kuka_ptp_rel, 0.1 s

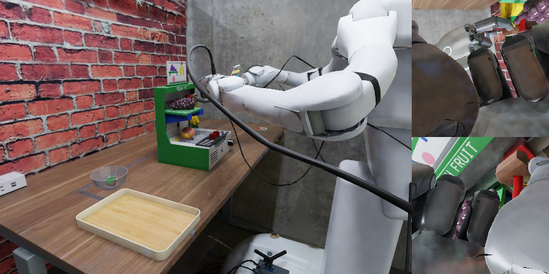R joints -34 -55 -33 -123 -141 23 -18, 619 -62 274, 99 8 -14, 8 -100 0, 49, tips -24 -126 250, -22 -187 251, -3 -137 150, 18 -140 143, 34 -152 127. L joints 62 63 9 -124 17 -15 7, 458 53 291, 15 -70 -70, 86 -25 44, 76, tips -55 123 240, -56 212 239, -19 146 142, 0 150 131, 19 159 122. Camera 42 970 418, 45 -85 -28, -88 -47 0

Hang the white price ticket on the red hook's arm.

R: PTP_REL {A1 -0.65, A2 -0.57, A3 0.39, A4 -0.77, A5 0.30, A6 -0.02, A7 0.34}
R: GRIP(52.2)
L: GRIP(78.3)
